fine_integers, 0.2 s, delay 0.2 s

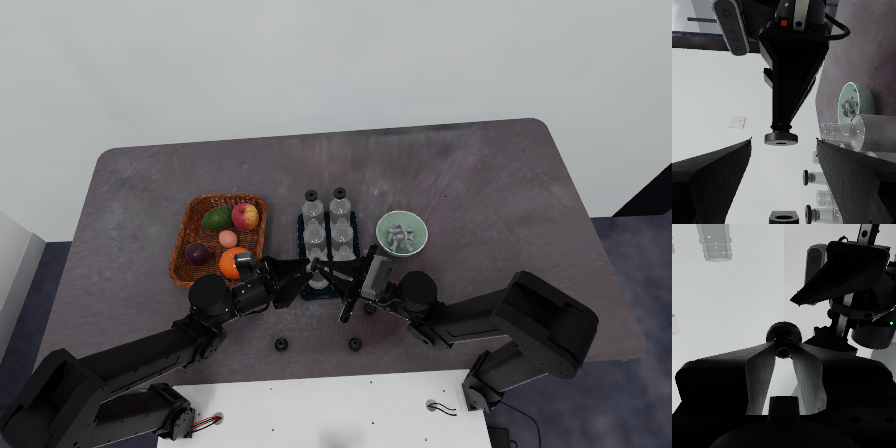R 231 -9 216, 46 88 13, -89 46 0, 13. L 230 25 213, 37 -93 0, -6 -2 -100, 56. Camera -93 -15 920, 51 -3 -86, -9 -100 -1
23137,-907,21586,-7789,12892,8911,1341,22981,2540,21331,-4600,20235,-20496,5622

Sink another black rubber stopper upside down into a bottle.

23140,-898,21588,-7779,12895,8914,0,23570,1485,21478,-4633,20068,-20469,5640
